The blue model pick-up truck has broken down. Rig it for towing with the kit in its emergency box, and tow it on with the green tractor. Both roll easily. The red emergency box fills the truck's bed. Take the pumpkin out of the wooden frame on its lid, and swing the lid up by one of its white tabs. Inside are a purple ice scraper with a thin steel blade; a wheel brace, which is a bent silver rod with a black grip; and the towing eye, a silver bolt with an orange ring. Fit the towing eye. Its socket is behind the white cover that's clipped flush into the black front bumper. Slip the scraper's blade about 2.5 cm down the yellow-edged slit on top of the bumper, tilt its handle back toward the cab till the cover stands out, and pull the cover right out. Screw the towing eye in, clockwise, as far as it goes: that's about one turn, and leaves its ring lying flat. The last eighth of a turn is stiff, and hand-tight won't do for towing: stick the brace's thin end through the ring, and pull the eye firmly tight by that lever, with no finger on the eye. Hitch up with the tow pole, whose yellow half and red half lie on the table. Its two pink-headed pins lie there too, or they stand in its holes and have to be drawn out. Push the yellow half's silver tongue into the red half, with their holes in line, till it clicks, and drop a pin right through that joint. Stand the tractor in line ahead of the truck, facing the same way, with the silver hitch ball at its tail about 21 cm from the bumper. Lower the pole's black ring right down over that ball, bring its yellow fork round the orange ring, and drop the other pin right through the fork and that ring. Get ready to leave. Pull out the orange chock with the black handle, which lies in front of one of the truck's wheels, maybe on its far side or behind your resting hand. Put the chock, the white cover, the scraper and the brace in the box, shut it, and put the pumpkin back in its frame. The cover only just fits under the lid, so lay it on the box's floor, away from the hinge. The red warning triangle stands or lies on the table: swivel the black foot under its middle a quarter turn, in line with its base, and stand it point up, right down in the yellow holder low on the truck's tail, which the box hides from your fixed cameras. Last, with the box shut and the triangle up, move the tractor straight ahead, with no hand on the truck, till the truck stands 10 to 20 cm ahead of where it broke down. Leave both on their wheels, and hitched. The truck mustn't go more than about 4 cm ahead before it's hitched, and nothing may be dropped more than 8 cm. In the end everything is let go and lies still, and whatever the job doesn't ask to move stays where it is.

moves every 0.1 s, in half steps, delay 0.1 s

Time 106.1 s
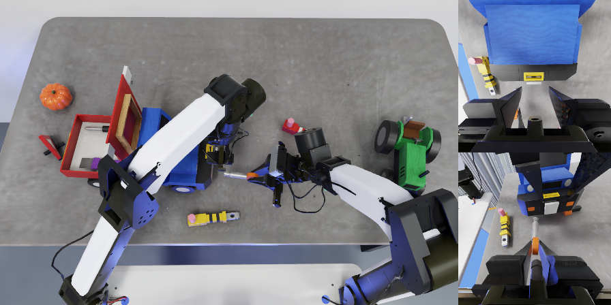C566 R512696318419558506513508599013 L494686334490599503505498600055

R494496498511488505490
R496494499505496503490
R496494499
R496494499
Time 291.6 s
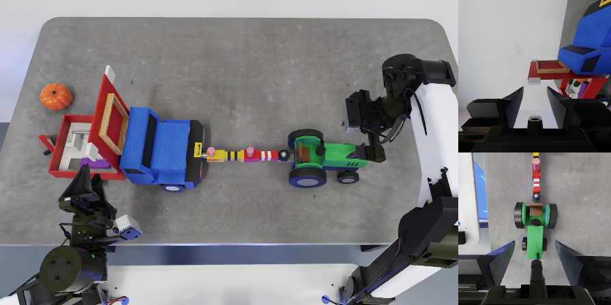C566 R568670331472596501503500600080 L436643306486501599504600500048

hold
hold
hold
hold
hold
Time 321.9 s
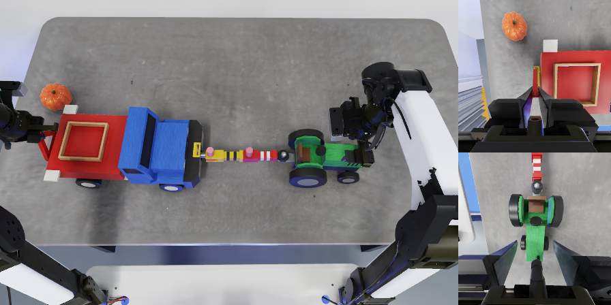C566 R568678331485599500504500600071 L388676339502597522600498496010

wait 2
L504502505494498501491
L507504507489498502491
L507504504492498502491
L506502499
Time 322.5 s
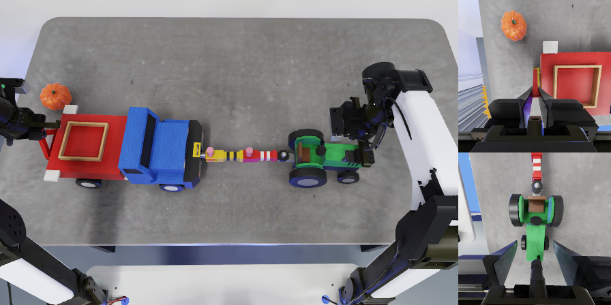C566 R569678331485599500504500600071 L389676340502598519600499496010

hold
hold
hold
L502502501493498500491
L502504504487498501491
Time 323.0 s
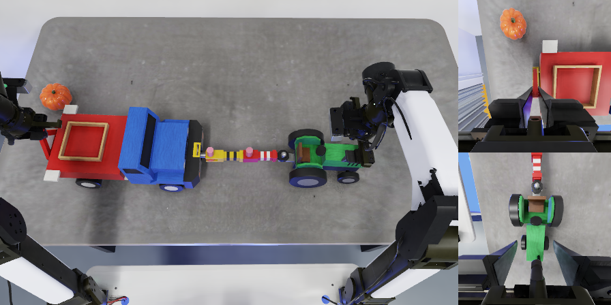C566 R569678331485599500504500600071 L389676340501598518600499496010

L502504501490500501491
L502502497
L501510498
L500522500
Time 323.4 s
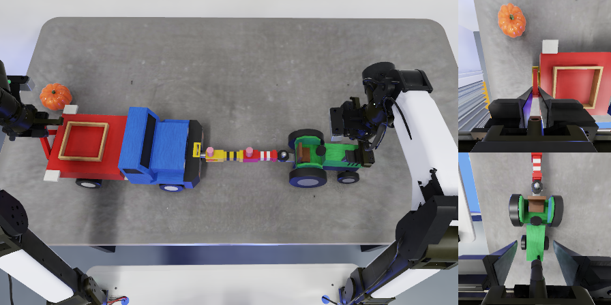C566 R569678331485599500504500600071 L389677340501599513600500497010

L500518500
L499514502
L501516503
L502518501
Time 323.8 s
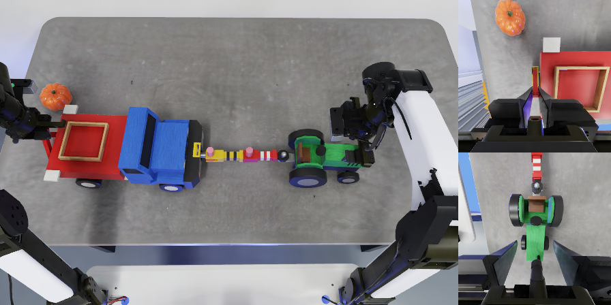C566 R569678331485599500504500600071 L389680340501599513600499497010

L502518501
L500518500
L500516500
L502512501
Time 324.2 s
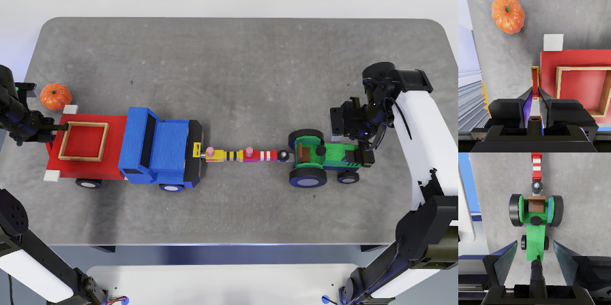C566 R569678331485599500504500600071 L389683340501599512600500497010

L502506501
hold
hold
hold
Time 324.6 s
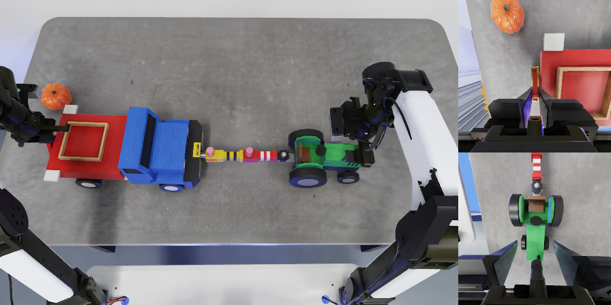C566 R569678331485599500504500600071 L389684340501599513600500497010

hold
hold
hold
L500500500498500499514
L500500500498500499508
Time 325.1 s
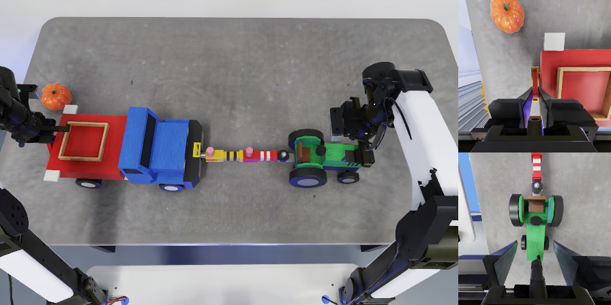C566 R569678331485599500504500600071 L389684340501599513600500497011

L500500500500500500505
L506502499
L503502499
hold
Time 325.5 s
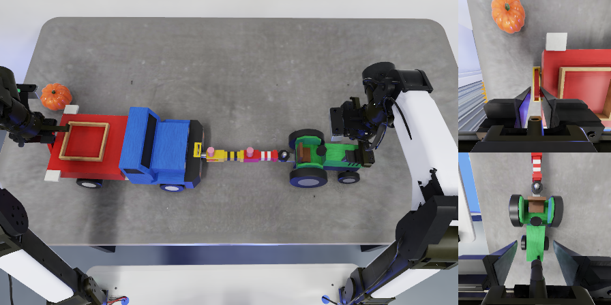C566 R569678331485599500504500600071 L389684340500599513600500497018

L500478500
L500458500
L498438499500500500512
L498432496498498499512
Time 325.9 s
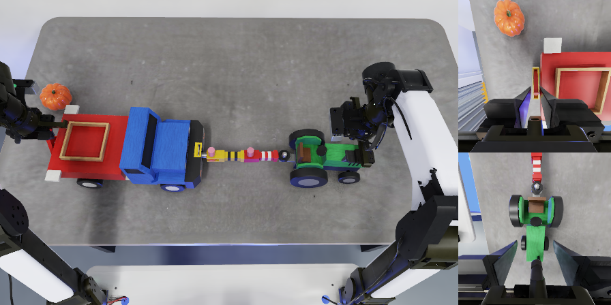C566 R569678331485599500504500600071 L390679341501599513600500496021

L481464521506500502521
L466500545514500504515
L458516561520502506507
L458514568523504501515
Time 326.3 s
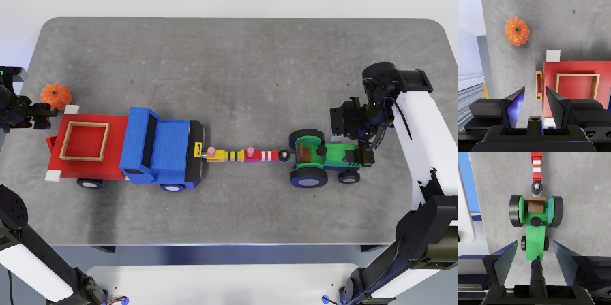C566 R569678331485599500504500600071 L386674346501598518600500497043

L458516571523506498515
L459520569521508497508
L467524569521508497516
L471526570520506499515
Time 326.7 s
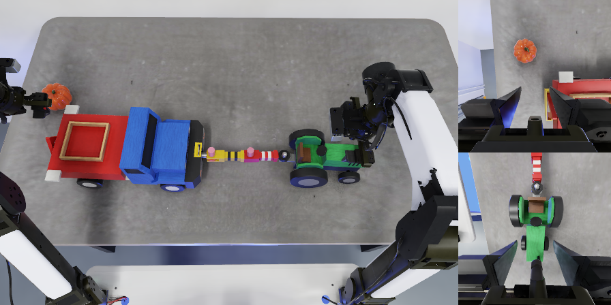C566 R569678331485599500504500600071 L380678358504595531600498494062

L473526566517504499508
L480516545512502500500
L484514535512500500515
L484514535512498503515
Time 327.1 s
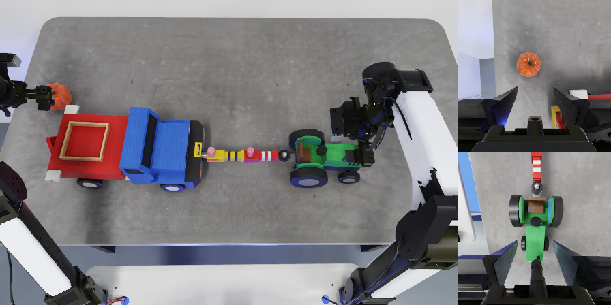C566 R569678331485599500504500600071 L376682368507592539600496492077

L484516535512496503508
L489516528508496503500
L491514525506496502500
L491512521506498502500
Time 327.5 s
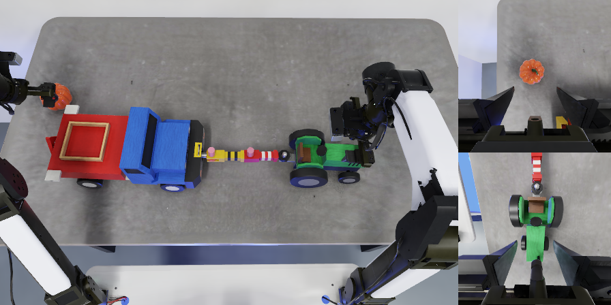C566 R569678331485599500504500600071 L375685373505590544600498493088

L490506519508498503500
L491506518508498503500
L492510516
L492512516
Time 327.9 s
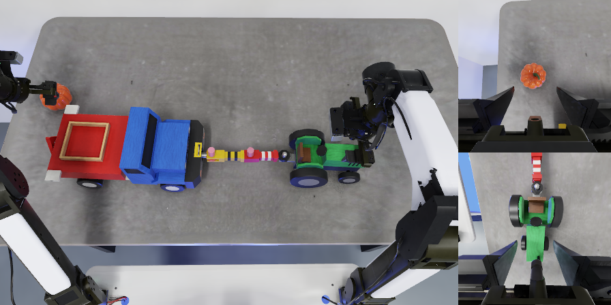C566 R569678331485599500504500600071 L374686376504588547600498494088

L494508513
L495500508
L496498507
L495500504
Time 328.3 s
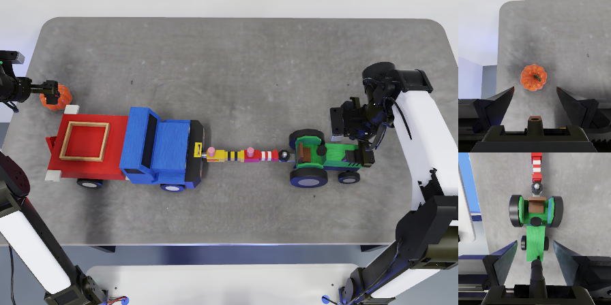C566 R569678331485599500504500600071 L374687378505588547600498494088

L496502502
L496502502
L496502502
L497502501
L497502501
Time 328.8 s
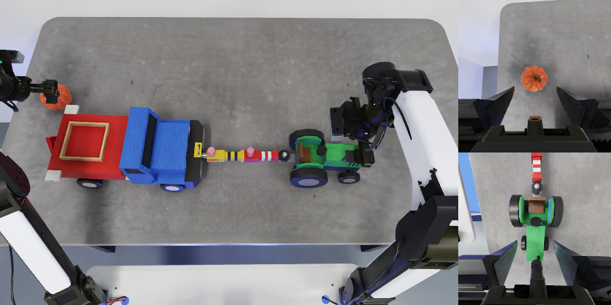C566 R569678331485599500504500600071 L374687378504588548600499494088

hold
hold
hold
hold
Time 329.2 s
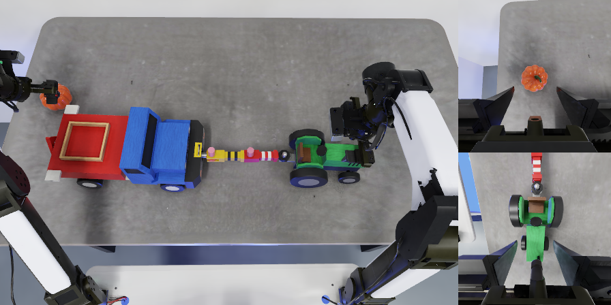C566 R569678331485599500504500600071 L373687378504588548600499494088

L498522513502498501500
L499546528
L500560533
L500556533
L497544534
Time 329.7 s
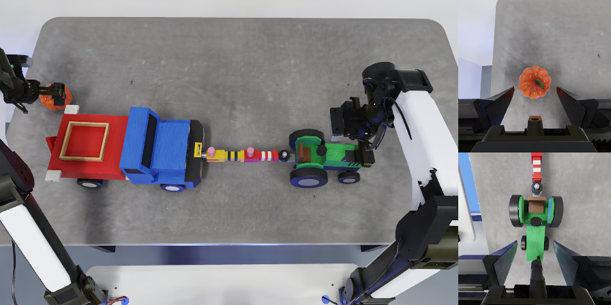C566 R569678331485599500504500600071 L373697382503588547600499495088

L499540531
L501526520
L501508510
L499496504
